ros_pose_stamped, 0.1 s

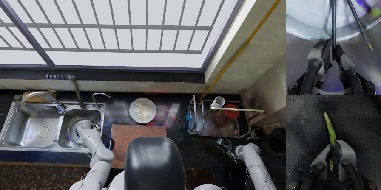R 288 -542 202, 20 19 -96, 70 -72 0, 4. L 452 421 96, 25 2 -97, 94 22 25, 4. Camera 70 14 1516, 44 2 -90, 3 -100 -1
right_pose: {position: {x: 0.2882, y: -0.5423, z: 0.2018}, orientation: {x: -0.917, y: -0.373, z: -0.130, w: 0.050}}
right_gripper: {position: 0.0036}
left_pose: {position: {x: 0.4516, y: 0.4208, z: 0.0964}, orientation: {x: 0.619, y: 0.775, z: 0.087, w: 0.090}}
left_gripper: {position: 0.0044}

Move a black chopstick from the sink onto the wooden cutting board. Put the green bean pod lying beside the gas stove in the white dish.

right_pose: {position: {x: 0.2877, y: -0.5424, z: 0.2015}, orientation: {x: -0.918, y: -0.373, z: -0.129, w: 0.051}}
right_gripper: {position: 0.0001}
left_pose: {position: {x: 0.4516, y: 0.4208, z: 0.0964}, orientation: {x: 0.619, y: 0.775, z: 0.087, w: 0.089}}
left_gripper: {position: 0.0008}
